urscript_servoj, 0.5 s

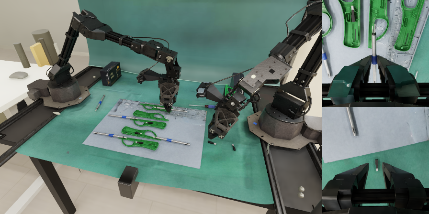R joints 38 -12 55 -25 36 69, -119 -225 53, 5 35 -93, 98 -20 -2, 24. L joints -2 37 -23 0 78 172, -28 -50 65, 0 4 -100, 100 9 0, 8. Camera -630 -188 493, 79 22 -57, 27 -96 -1
servoj([0.6628, -0.2139, 0.9581, -0.4450, 0.6277, 1.2074]) # right
rq_move(158) # right
servoj([-0.0394, 0.6522, -0.4022, -0.0035, 1.3563, 2.9997]) # left
rq_move(222) # left

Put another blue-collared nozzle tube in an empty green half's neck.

servoj([0.6699, -0.1876, 0.9676, -0.4664, 0.6208, 1.2234]) # right
rq_move(154) # right
servoj([-0.0561, 0.7704, -0.5507, -0.0025, 1.3664, 3.0774]) # left
rq_move(255) # left
